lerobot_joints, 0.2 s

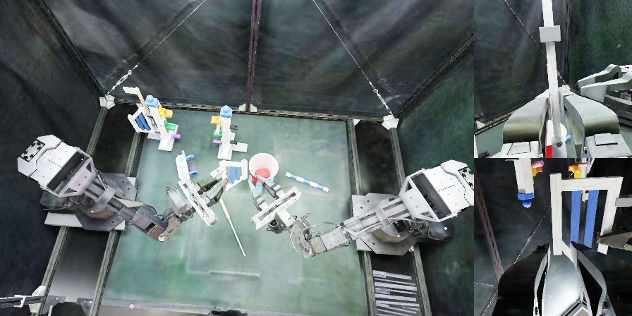R joints 24 5 30 83 -76 128, 37 -24 257, 76 64 -9, -64 77 0, 22. L joints -24 8 44 -62 -87 30, 34 57 271, 65 -72 25, -75 -65 8, 8. Camera -229 14 984, 42 2 -91, 8 -100 1
{"right_j1.pos": 24.3, "right_j2.pos": 4.8, "right_j3.pos": 30.5, "right_j4.pos": 82.8, "right_j5.pos": -75.6, "right_j6.pos": 128.2, "right_grip.pos": 36, "left_j1.pos": -24.4, "left_j2.pos": 7.8, "left_j3.pos": 43.8, "left_j4.pos": -61.8, "left_j5.pos": -87.4, "left_j6.pos": 30.3, "left_grip.pos": 13}

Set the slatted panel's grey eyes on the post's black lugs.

{"right_j1.pos": 24.9, "right_j2.pos": 4.2, "right_j3.pos": 30.9, "right_j4.pos": 83.0, "right_j5.pos": -75.9, "right_j6.pos": 127.8, "right_grip.pos": 36, "left_j1.pos": -24.4, "left_j2.pos": 7.8, "left_j3.pos": 43.8, "left_j4.pos": -61.8, "left_j5.pos": -87.4, "left_j6.pos": 30.3, "left_grip.pos": 0}
